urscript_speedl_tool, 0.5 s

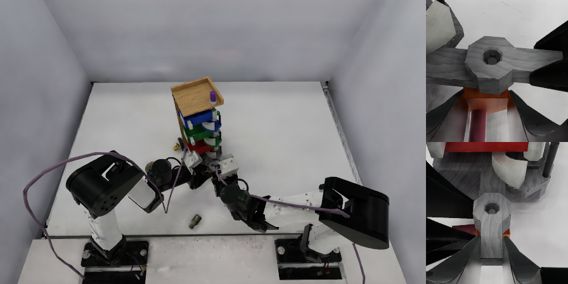R 21 762 348, -38 26 89, 92 0 39, 16. L -9 800 372, 87 18 46, 48 -11 -87, 31. Camera 852, 1 85 53, 100 -1 0

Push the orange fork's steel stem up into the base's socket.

speedl(in_tool([-0.017, 0.000, 0.001, 0.00, 0.09, 0.00]), a=5) # right
rq_move(255) # right
speedl(in_tool([-0.012, 0.000, 0.003, 0.04, 0.06, 0.14]), a=5) # left
rq_move(255) # left
